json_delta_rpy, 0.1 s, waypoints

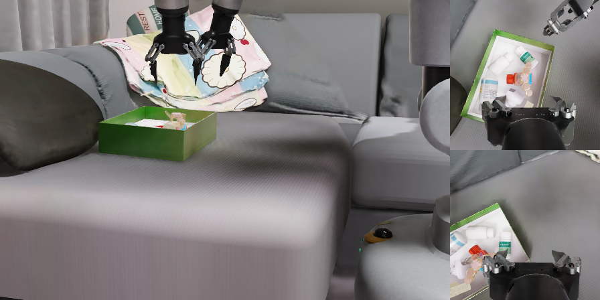R 587 -222 164, 30 -16 -94, -48 -88 0, 89. L 605 -33 160, 10 -33 -94, -96 -29 0, 86. Camera 105 1296 297, 27 -94 -20, -96 -28 0

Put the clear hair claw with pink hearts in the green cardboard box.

{"right": {"position": {"x": -0.6, "y": 0.2, "z": 0.2}, "rotation": {"roll": 0.2, "pitch": 0.5, "yaw": 0.1}}, "left": {"position": {"x": -4.9, "y": 5.1, "z": 6.9}, "rotation": {"roll": 0.8, "pitch": -0.1, "yaw": -0.8}, "grip": 0.87}}
